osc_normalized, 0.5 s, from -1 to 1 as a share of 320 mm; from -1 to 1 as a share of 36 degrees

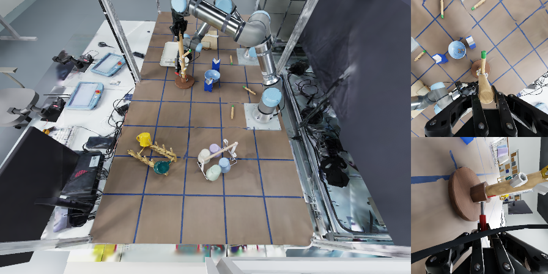R 686 -62 51, 23 86 -46, 30 39 87, 18. L 617 16 382, 0 1 -100, 64 77 1, 35. Camera 447 1137 1015, -2 -49 -87, -100 -1 3

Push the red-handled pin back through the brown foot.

[-0.026, 0.021, 0.000, 0.000, 0.000, 0.000, 0.99, 0.000, 0.000, 0.000, 0.000, 0.000, 0.000, 1.00]
